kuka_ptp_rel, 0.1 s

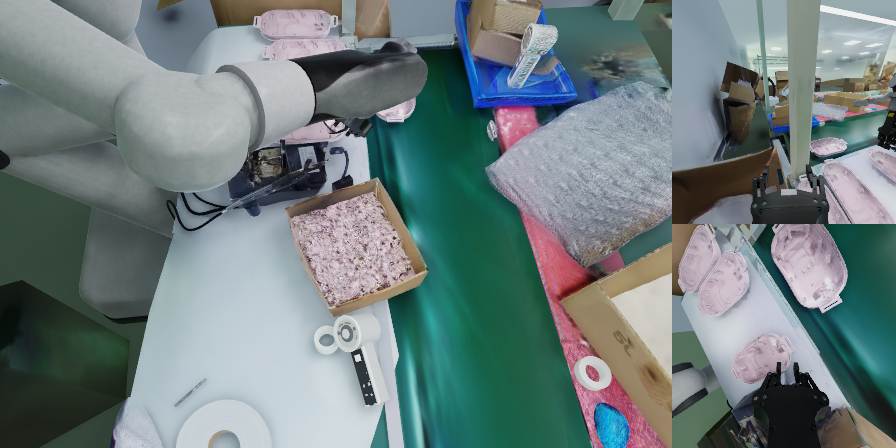R joints 87 36 -111 -74 77 54 38, 424 -110 61, -18 40 -90, 74 -55 -39, 23. L joints 36 11 -31 -123 -18 15 -38, 366 320 166, 93 -28 -24, -29 -96 0, 69. Camera 366 -714 790, 3 46 -89, 100 -7 -1

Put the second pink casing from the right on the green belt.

R: PTP_REL {A1 -0.60, A2 -0.16, A3 0.07, A4 0.35, A5 0.28, A6 -0.03, A7 -0.57}
R: GRIP(24.5)
